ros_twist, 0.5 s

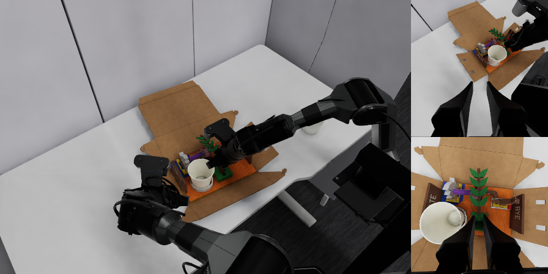R 306 24 85, 50 -3 -86, -6 -100 0, 15. L 267 244 170, 45 -46 -77, -72 -70 0, 26. Camera -128 424 879, 51 -40 -76, -62 -79 0

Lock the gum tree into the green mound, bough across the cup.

right_twist: {linear: {x: -0.001, y: 0.006, z: 0.000}, angular: {x: -0.01, y: 0.01, z: 0.67}}
right_gripper: {position: 0.000}
left_twist: {linear: {x: 0.000, y: 0.000, z: 0.000}, angular: {x: 0.00, y: 0.00, z: 0.00}}
left_gripper: {position: 0.026}
